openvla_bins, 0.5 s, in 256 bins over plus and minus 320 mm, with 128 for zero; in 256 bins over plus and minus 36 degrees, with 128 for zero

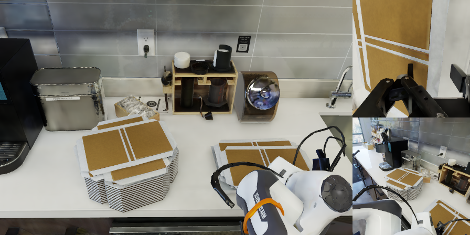R 280 209 894, -6 19 98, 3 98 -19, 55. Camera 777, 2 -79 -62

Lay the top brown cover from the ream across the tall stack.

128 128 128 128 128 128 159
